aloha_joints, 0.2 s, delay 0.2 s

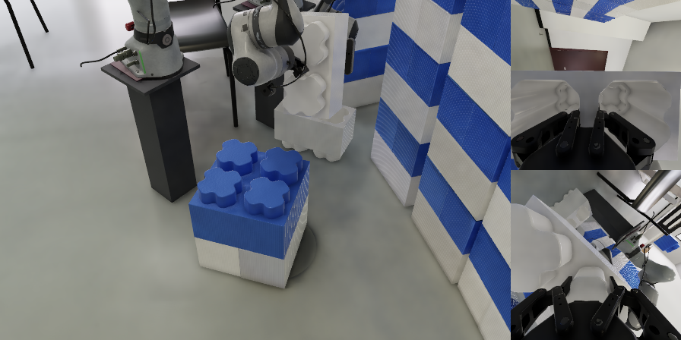R joints 7 25 -7 -134 68 99 57, 378 -78 648, -30 89 -33, -80 -5 60, 79. L joints -5 69 5 -131 -111 57 111, 375 46 561, 43 -83 35, -21 28 93, 27. Camera 1208 -1091 1353, -53 52 -67, 72 69 -4
[-0.093, 1.211, 0.079, -2.283, -1.942, 0.992, 1.940, 0.30, 0.115, 0.445, -0.125, -2.336, 1.185, 1.729, 1.003, 0.89]

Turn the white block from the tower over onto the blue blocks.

[-0.091, 1.210, 0.078, -2.285, -1.942, 0.993, 1.941, 0.00, 0.119, 0.456, -0.123, -2.323, 1.180, 1.738, 1.004, 0.22]
